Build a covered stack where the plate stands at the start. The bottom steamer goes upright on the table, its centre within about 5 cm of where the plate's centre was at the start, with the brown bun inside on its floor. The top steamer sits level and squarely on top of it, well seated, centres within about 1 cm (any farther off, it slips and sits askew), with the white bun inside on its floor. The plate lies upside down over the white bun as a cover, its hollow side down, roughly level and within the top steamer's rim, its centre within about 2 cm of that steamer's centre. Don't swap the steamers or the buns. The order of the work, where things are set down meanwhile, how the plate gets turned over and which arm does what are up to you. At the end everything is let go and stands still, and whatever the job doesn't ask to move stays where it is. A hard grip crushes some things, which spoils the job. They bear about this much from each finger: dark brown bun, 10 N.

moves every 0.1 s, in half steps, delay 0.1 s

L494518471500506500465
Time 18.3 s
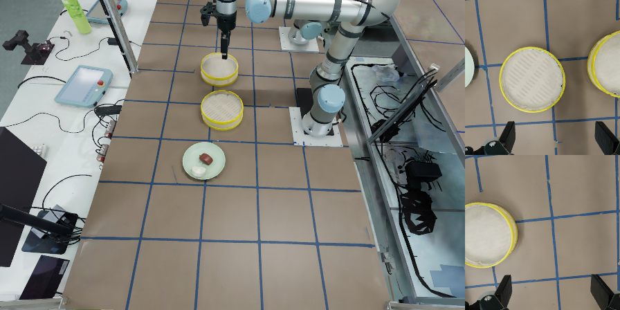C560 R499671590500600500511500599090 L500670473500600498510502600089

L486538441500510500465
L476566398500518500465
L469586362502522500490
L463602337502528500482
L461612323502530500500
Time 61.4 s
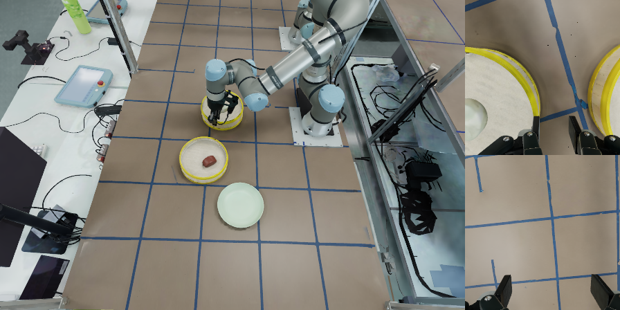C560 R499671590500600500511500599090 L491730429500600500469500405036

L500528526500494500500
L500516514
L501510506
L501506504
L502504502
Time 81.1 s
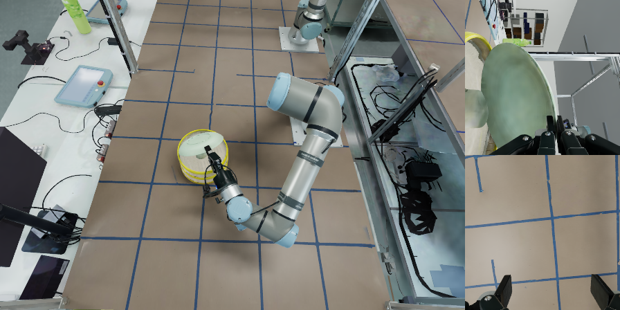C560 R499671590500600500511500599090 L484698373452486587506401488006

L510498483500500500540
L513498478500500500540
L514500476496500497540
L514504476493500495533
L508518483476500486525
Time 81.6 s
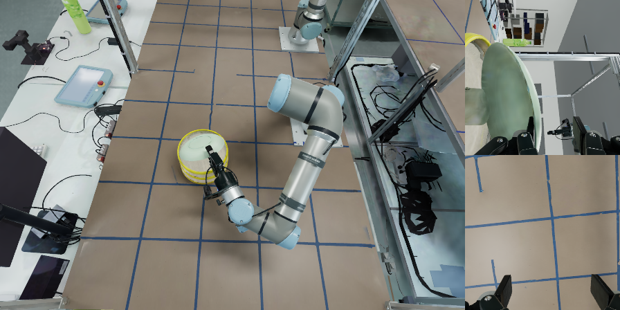C560 R499671590500600500511500599090 L485698371452487587506401488046

L505528491461500478524
L500538498448498470509
L498544502438498467500
L495546503434498464500
L493546505430498464500
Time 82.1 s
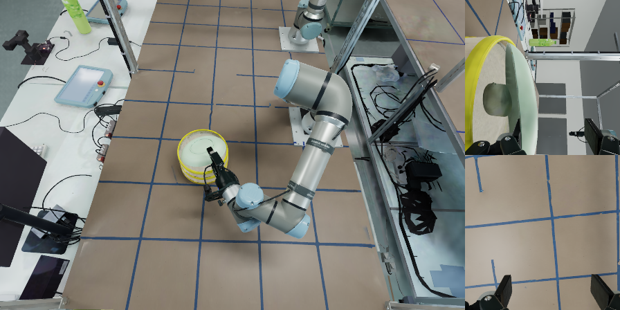C560 R499671590500600500511500599090 L486704370452514587493401512070

L493544505431498462500
L493540505431498462500
L493538503431498462500
L495536503431498462500
L496532501430498464500
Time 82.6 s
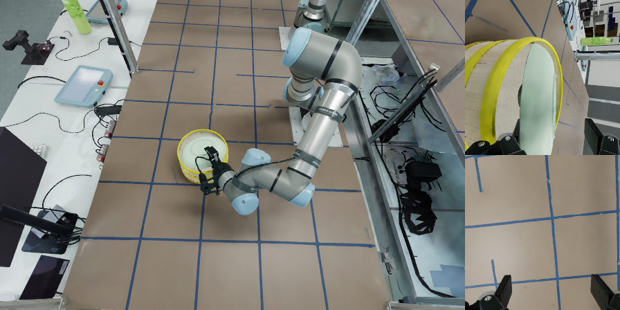C560 R499671590500600500511500599090 L485711371458548577476412542070

L496530501432498464500
L496526501434498466500
L496522499438498467500
L498518500442498469500
L498516498444498470500
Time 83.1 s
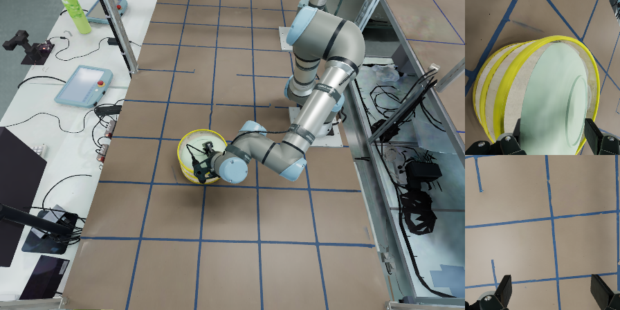C560 R499671590500600500511500599090 L484716372471580552461440570070

L501508492457498478500
L504502488470500484500
L508492483481500491500
L511484479491500495500
L517454468494500497500
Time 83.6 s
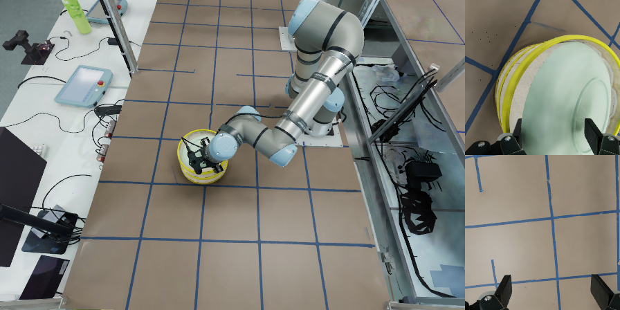C560 R499671590500600500511500599090 L485717371479590538456457579070

L522426459
L530388446
L535358436
L533352438
L533356442
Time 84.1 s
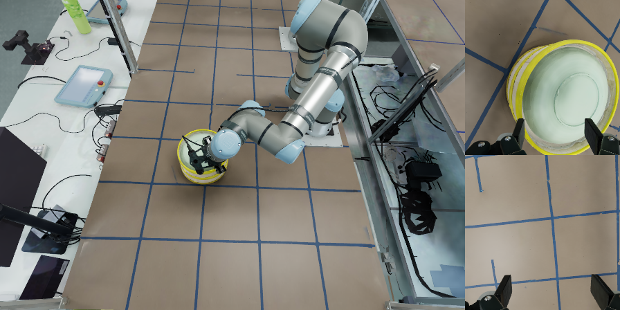C560 R499671590500600500511500599090 L488706365480591536455459579070

L524394457
L518428472
L510458483
L507478491
L505486495
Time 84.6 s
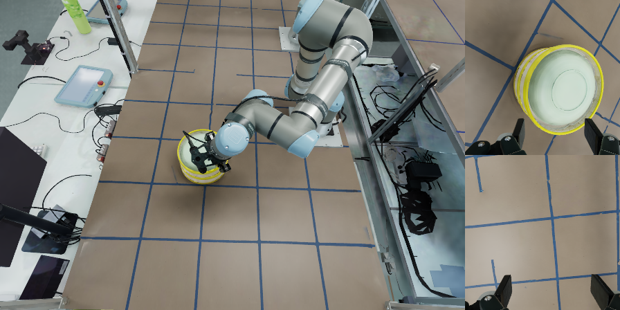C560 R499671590500600500511500599090 L491692360480591536455459579070

L503492496
L503494496
L500496498
hold
hold
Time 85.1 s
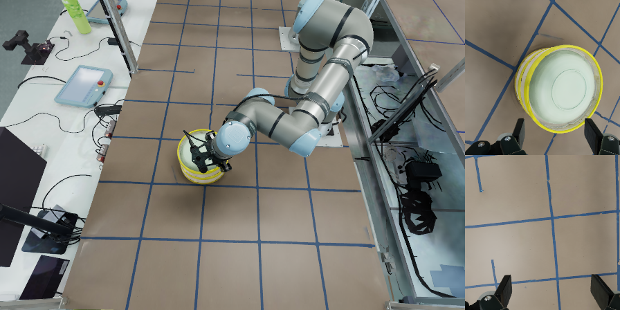C560 R499671590500600500511500599090 L491690359480591536455459579070

hold
hold
hold
hold
hold
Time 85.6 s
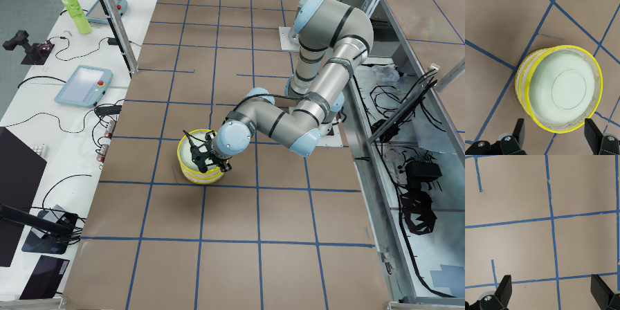C560 R499671590500600500511500599090 L491690359480591536455459579070

hold
hold
hold
hold
hold
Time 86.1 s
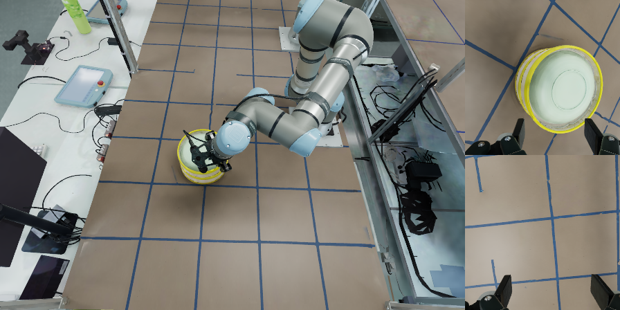C560 R499671590500600500511500599090 L491690359480591536455459579070

hold
hold
hold
hold
hold
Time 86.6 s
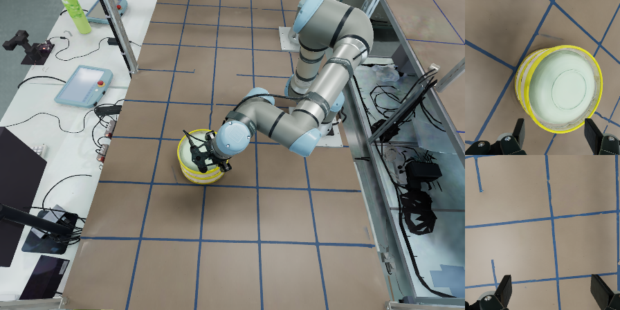C560 R499671590500600500511500599090 L491690359480591536455459579070

done
